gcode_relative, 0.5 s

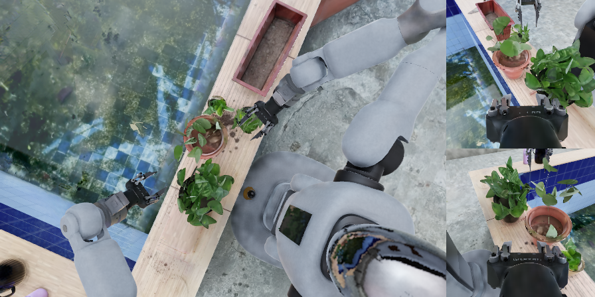R 265 -192 169, 32 66 -68, 89 -45 -2, 55. L 454 57 195, -32 -54 -78, -86 52 -1, 55. Camera 279 -39 1370, 3 -6 -100, -92 -39 0

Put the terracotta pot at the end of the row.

T1 G91 G1 X44.8 Y-29.6 Z-23.5 A-8.0 B3.9 C-7.0 S54.3
T2 G91 G1 X-3.3 Y-81.1 Z-38.2 A1.5 B-1.0 C-2.7 S54.0
